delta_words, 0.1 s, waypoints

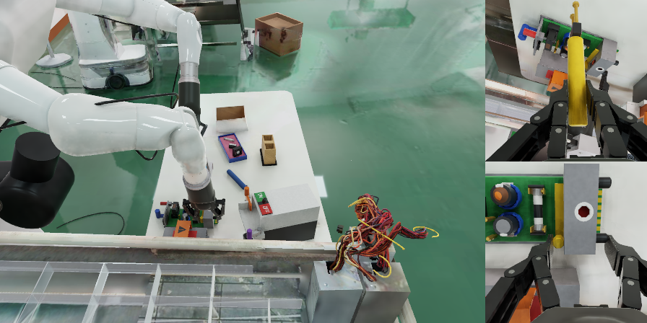R -112 838 726, 4 97 26, 100 -3 -3, 54. L -179 720 887, 0 74 -67, 95 21 23, 18. Camera 876, -1 64 77, 100 1 0

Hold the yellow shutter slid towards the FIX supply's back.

R left 1 away 1 tipaway 0 close 12 L right 8 up 2 away 21 tipnear 1 ccw 4 tipleft 3 close 18
